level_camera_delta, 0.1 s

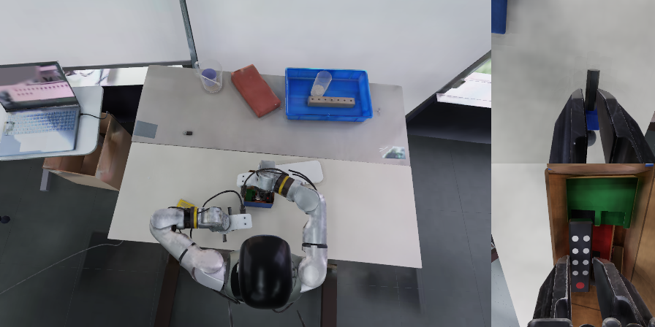R 71 988 208, -2 95 -31, 10 32 94, 16. L -33 1032 107, 25 97 3, 11 0 -99, 8. Camera 1084, 1 95 32, 100 -1 0

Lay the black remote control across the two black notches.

R500505499500500500484 L500500500500500500492
